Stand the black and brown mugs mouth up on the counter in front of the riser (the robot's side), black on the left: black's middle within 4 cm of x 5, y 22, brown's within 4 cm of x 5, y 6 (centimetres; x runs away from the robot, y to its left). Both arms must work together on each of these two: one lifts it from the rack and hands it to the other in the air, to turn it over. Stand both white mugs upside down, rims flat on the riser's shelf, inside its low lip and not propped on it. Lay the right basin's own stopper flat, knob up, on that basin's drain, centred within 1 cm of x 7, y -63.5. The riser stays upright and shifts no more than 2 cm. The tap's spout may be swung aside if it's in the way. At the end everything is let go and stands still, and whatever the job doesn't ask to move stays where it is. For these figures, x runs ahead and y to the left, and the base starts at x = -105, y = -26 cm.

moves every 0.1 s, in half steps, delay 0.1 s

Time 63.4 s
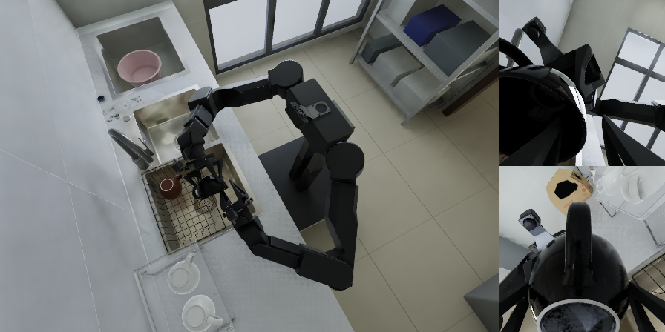C568 R468700309541531414428569490098e450718421 L479697313451472582585463539041e571712242

L499492502499500502460
L500492500499500502460
L499492502499500502475
L499494502499500502493
R500504500 L500496500499502502493
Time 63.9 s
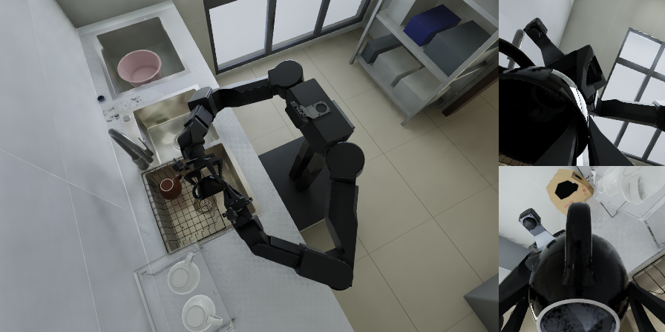C568 R468699309542531414428569490098e450718420 L479697312450473582584464540009e571712242

R500504500 L500498500499502502493
R500504500
R500506500
R500506500
hold
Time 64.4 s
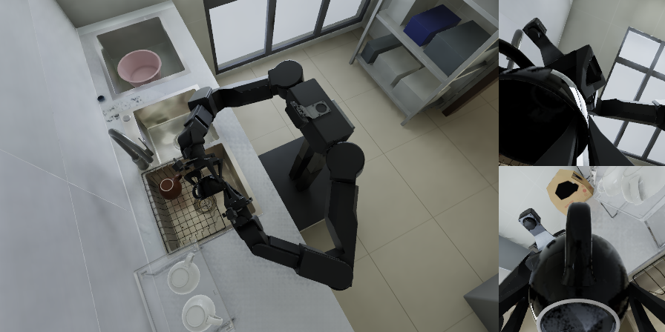C568 R468699309541531414428569490098e450718420 L479697312450473583585464539009e571712242

hold
hold
R500502500502500501514
hold
hold
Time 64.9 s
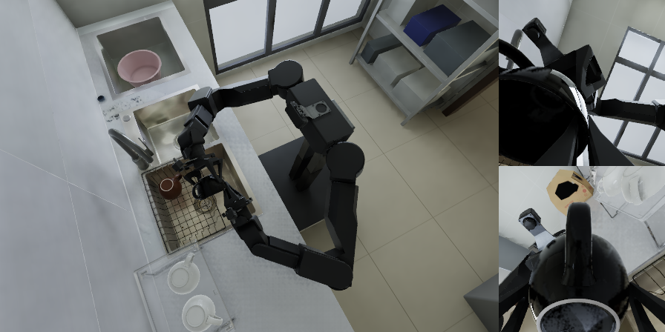C568 R468699309541531414428569490099e450718420 L479697312451473583585465539009e570712242

hold
L502502496501498498494
L502502496501498498494
L502502496500498500494
R491494518 L514510476496498498494
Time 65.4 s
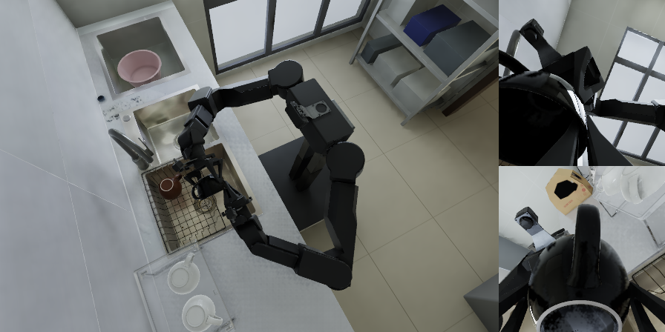C568 R468700309541531414428569491099e450717422 L478696313451472583585465538007e571711242

R483492534 L522520455495500497494
R473494545504502502500 L525528436488496492494
R463500549505506503500 L515530425484492488494
R470506543509504504500e504506533 L516534423475492483494
R481514539512502503500e503508526 L514524427472492484494
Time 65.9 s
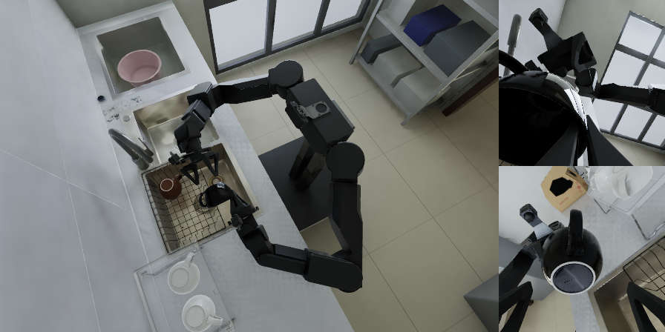C568 R463701317540538417426567495099e450716428 L485704304452489587584464541007e578708241

R480528532513506504500 L516518426469494487494
R477552533522506506500 L516522426469494485494
R475562532525506508460 L516522426469492485494
R479560530525506508460 L519522425469492485494
R481558529524506510460 L519520425469492485494
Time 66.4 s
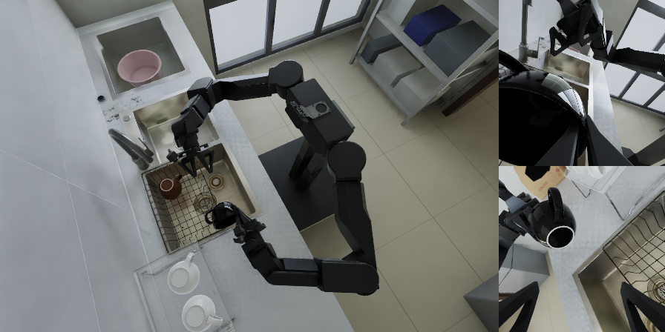C568 R457711324534554423423563510065e451715433 L491711290454522586579467551007e586700240

R481554529523506511462 L518520427469492487494
R481556529526506511478 L520518427469494487494
R479558530526506511492 L520520427469494485494
R479556530524506510500 L518520427469492485494e517492502
R478556531525506508500 L521520426471492486494e517494502
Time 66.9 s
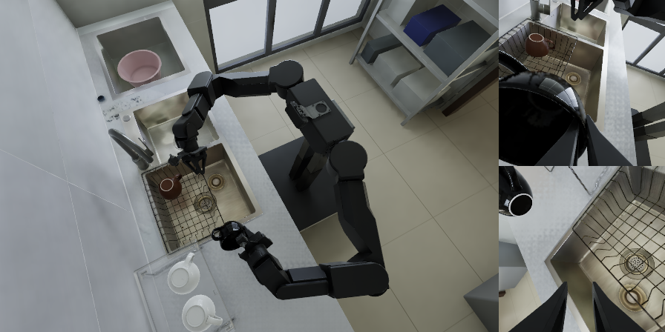C568 R452725330524572435418551526025e451711436 L497719276460554574575473561007e589695240

R476554531527506509500 L522518428470494488494
R471550528526506511500 L523522427467494486494
R465546525524508510500e496460503 L523522427467492486494
R457546528525510508500e496456500 L525522427467492486494
R447536530527510509500 L527524426467494486494
